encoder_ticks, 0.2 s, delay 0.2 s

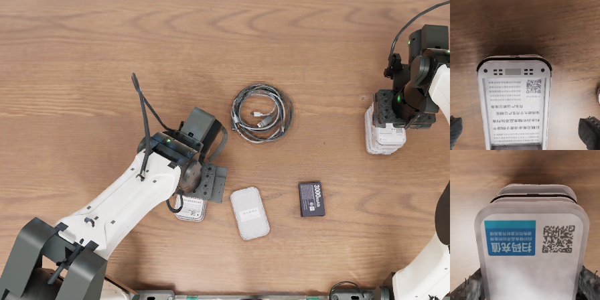R joints -6 110 81 -57 -1 -5, 367 -290 78, 7 1 -100, -2 -100 -1, 60. L joints -30 89 52 -47 1 -19, 237 117 62, 9 -5 -99, -19 -98 3, 79. Camera 26 38 890, 33 2 -95, 0 -100 -2
1983,3300,2970,1397,2034,1990,60,1711,3061,2640,1517,2055,1831,79

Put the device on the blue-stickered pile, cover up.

1982,3296,2972,1395,2036,1994,53,1711,3061,2640,1517,2055,1831,80
